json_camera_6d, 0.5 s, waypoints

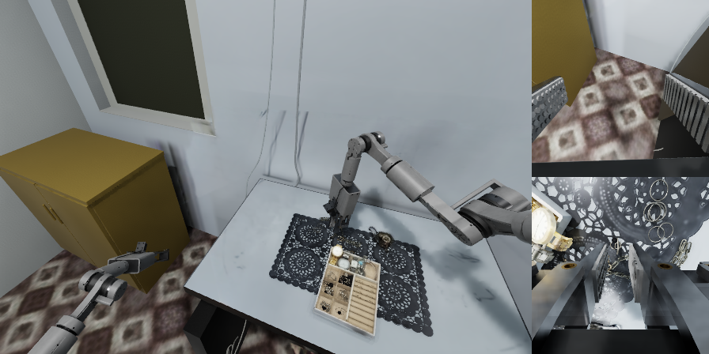R 242 174 810, 0 79 61, -26 -59 77, 20. L -419 287 881, 3 11 99, 100 -2 -3, 81. Base. Camera 683, -1 -81 -59
{"right": {"position": [0.242, 0.174, 0.810], "rotation": [-0.967, 0.156, -0.202, -0.255, -0.587, 0.768], "gripper": 0.020}, "left": {"position": [-0.419, 0.287, 0.881], "rotation": [-0.020, -0.994, 0.110, 0.999, -0.023, -0.027], "gripper": 0.081}, "base": [0.000, 0.000, 0.000]}

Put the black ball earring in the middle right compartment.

{"right": {"position": [0.240, 0.196, 0.824], "rotation": [-0.967, 0.156, -0.202, -0.255, -0.587, 0.768], "gripper": 0.020}, "left": {"position": [-0.419, 0.287, 0.880], "rotation": [-0.019, -0.994, 0.109, 0.999, -0.022, -0.026], "gripper": 0.081}, "base": [-0.001, 0.000, -0.001]}
